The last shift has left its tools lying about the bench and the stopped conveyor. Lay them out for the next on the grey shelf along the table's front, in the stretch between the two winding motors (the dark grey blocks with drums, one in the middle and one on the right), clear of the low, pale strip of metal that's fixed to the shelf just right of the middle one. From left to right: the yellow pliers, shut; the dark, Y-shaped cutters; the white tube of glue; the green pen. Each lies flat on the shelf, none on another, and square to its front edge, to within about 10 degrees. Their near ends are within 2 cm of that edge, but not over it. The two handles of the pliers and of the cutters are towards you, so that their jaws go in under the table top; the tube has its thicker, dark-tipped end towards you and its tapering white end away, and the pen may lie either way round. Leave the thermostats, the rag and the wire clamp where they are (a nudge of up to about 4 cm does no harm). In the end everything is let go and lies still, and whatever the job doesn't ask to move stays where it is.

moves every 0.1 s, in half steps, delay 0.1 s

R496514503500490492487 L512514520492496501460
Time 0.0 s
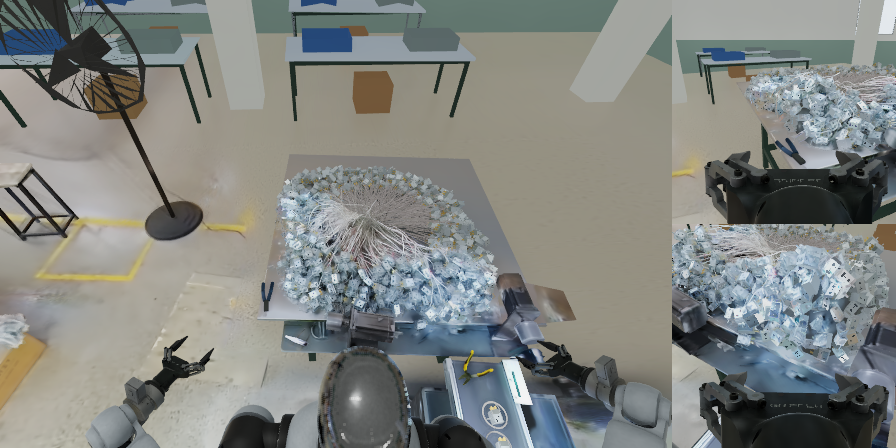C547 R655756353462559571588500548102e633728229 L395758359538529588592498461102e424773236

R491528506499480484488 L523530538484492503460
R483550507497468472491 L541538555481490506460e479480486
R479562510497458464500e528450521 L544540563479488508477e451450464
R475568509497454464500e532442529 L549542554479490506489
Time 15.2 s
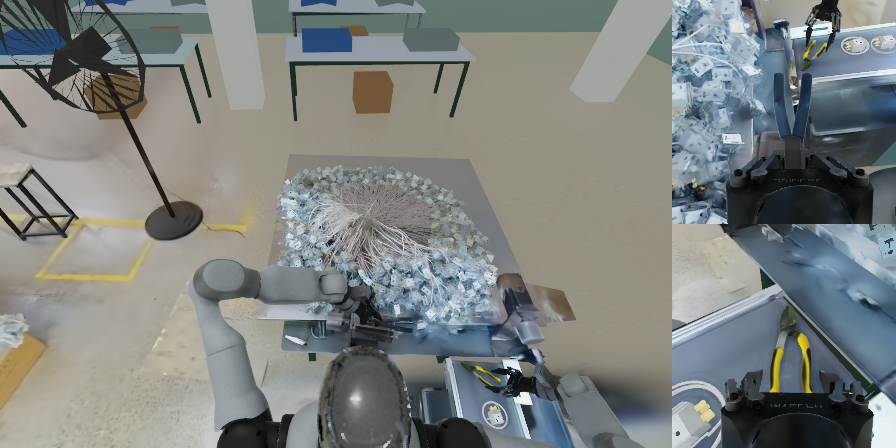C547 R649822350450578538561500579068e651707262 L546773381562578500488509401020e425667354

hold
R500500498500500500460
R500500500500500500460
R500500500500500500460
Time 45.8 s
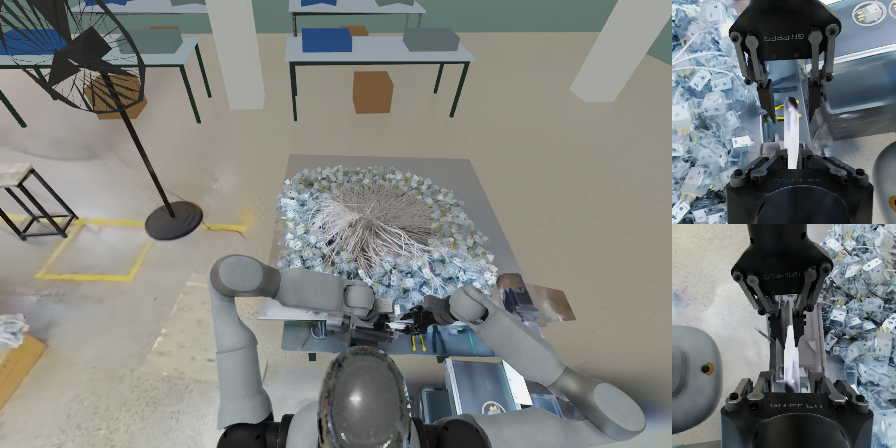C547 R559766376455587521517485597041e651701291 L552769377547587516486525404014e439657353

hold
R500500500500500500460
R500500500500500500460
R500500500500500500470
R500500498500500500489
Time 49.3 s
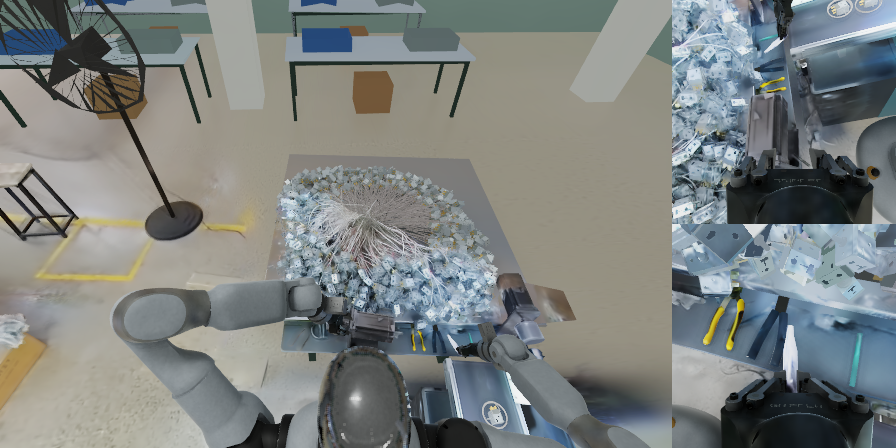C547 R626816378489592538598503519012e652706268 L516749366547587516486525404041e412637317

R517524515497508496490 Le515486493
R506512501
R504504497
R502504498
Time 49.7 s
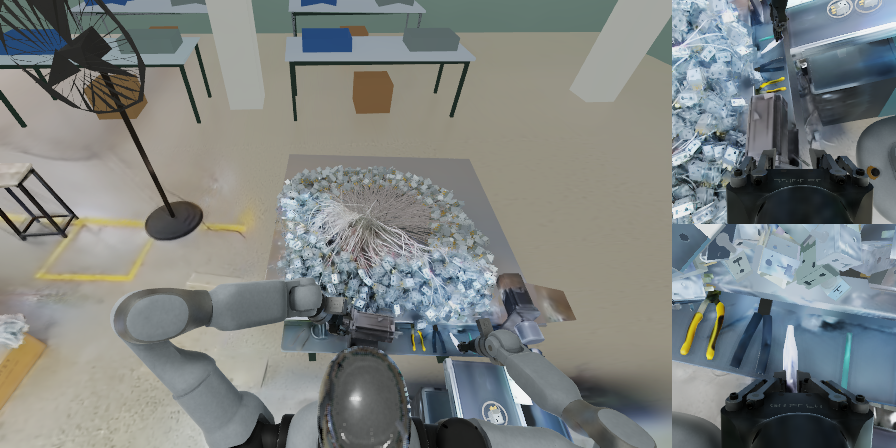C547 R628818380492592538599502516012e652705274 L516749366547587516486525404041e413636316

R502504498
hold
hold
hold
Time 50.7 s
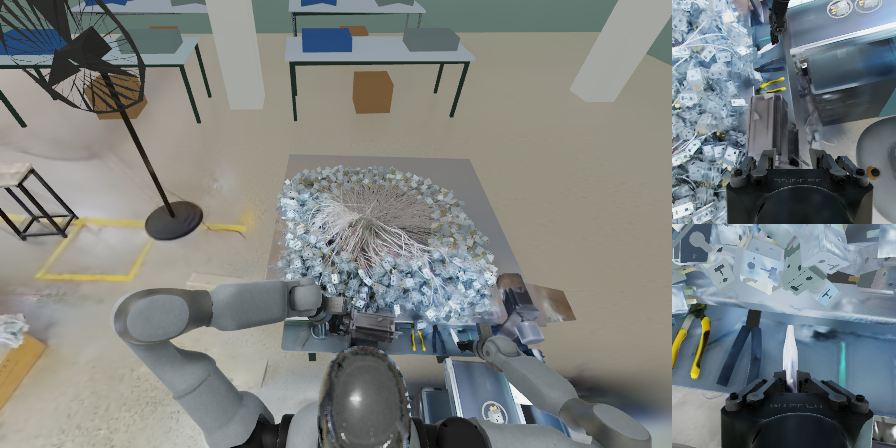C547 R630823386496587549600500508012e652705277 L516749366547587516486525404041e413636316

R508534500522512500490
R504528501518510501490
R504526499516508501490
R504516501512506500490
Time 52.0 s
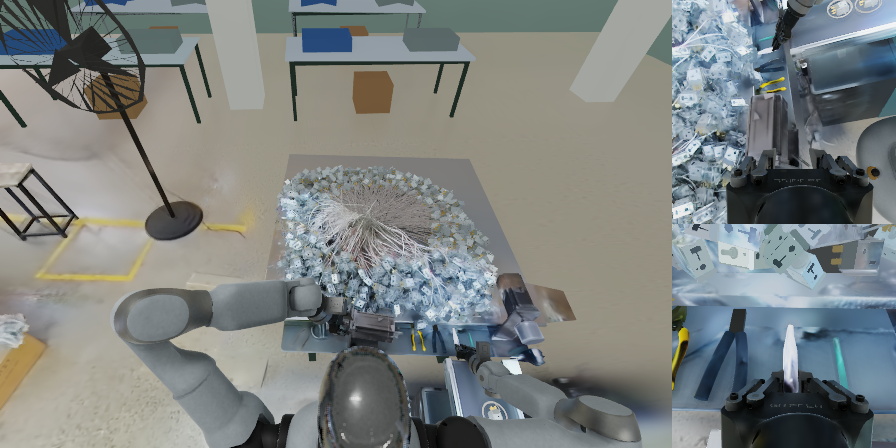C547 R633830387502574567600500498026e652705281 L516749366547587516486525404041e413636316

R496460480500500500510
R488434470
R481414463503502504500
R467412445
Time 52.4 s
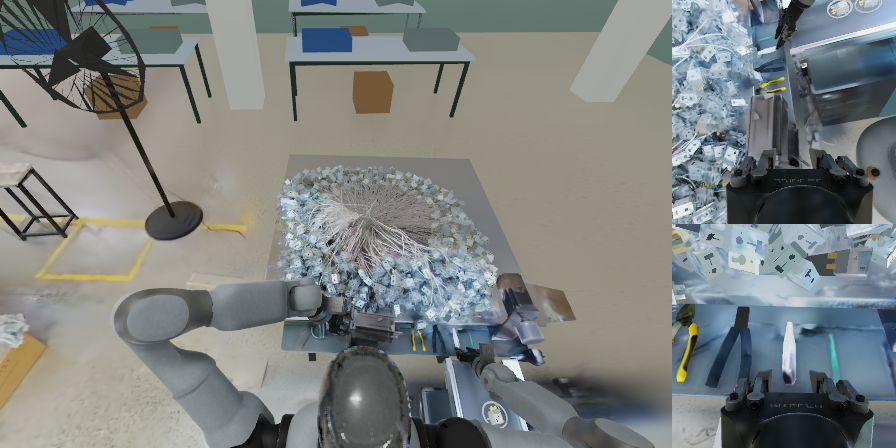C547 R632823381502576565600499498045e651706267 L516749366547587516486525404041e413636316

R459418434
R460438440
R468454451504500499500
R481474475e477506453
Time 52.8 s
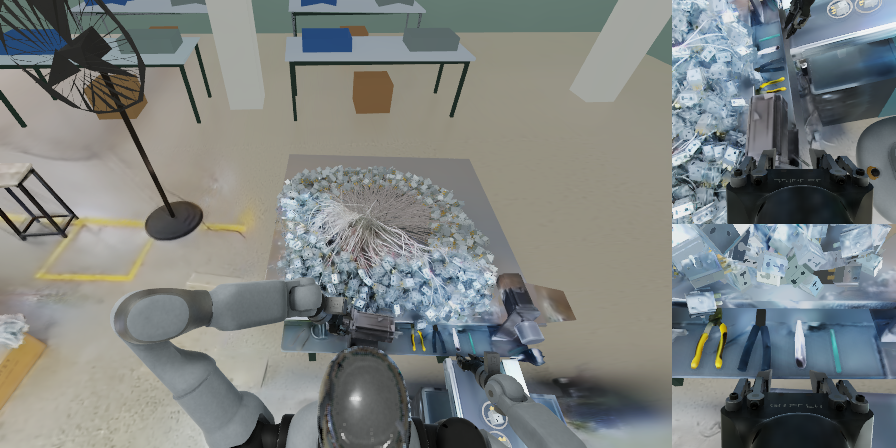C547 R626810369502575566600500497045e645709243 L516749366547587516486525404041e413636316

R492490491e488508480
R498494502
R498496502
hold
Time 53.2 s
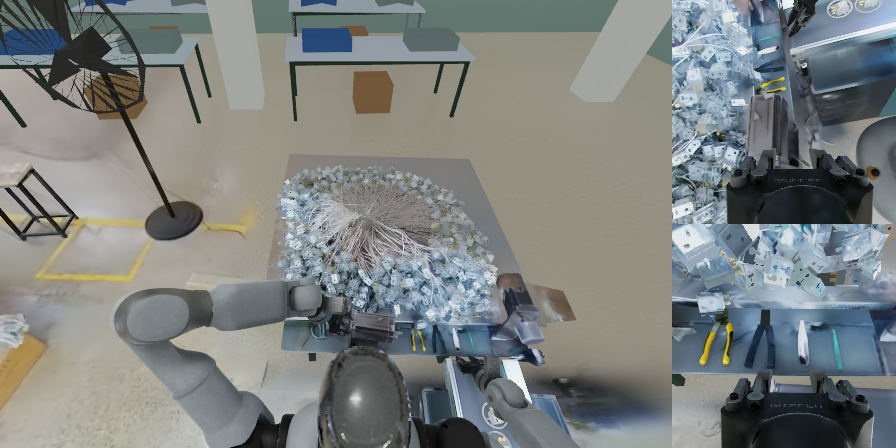C547 R625808367502574567600500497045e642710238 L516749366547587516486525404041e413636316

hold
hold
hold
hold
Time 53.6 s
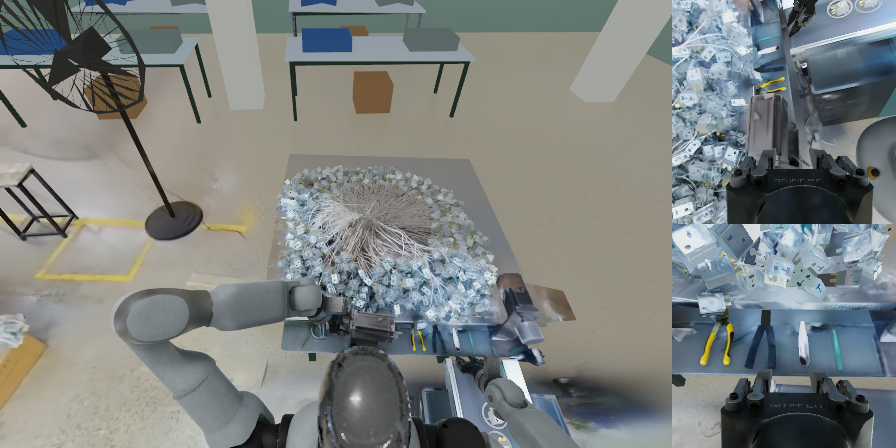C547 R624808367502574567600500497045e642710238 L516749366547587516486525404041e413636316

hold
hold
hold
hold
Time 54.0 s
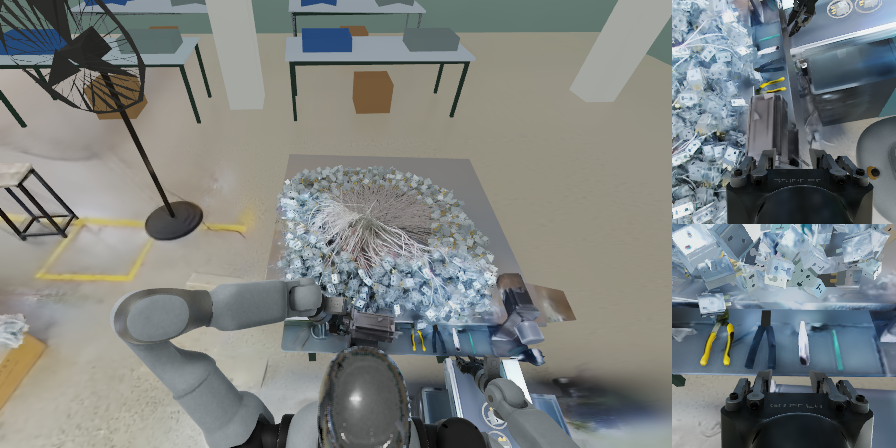C547 R624808367502574567600500497045e642710238 L516749366547587516486525404041e413636316

hold
hold
hold
hold
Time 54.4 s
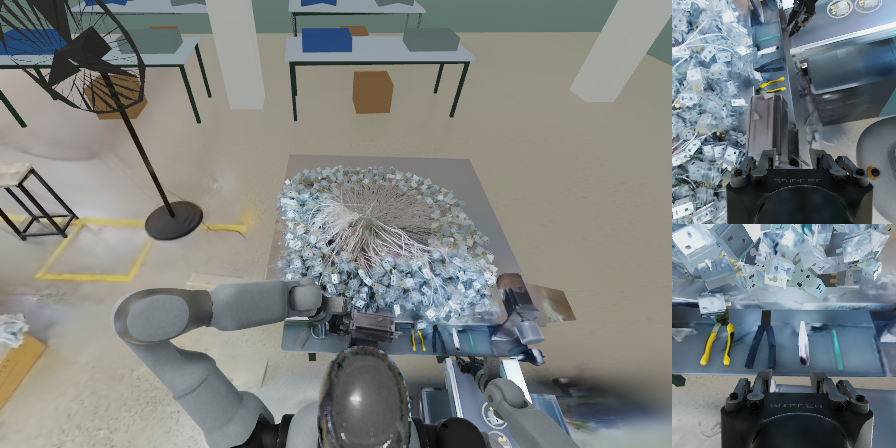C547 R624808367502574567600500497045e642710238 L516749366547587516486525404041e413636316

done
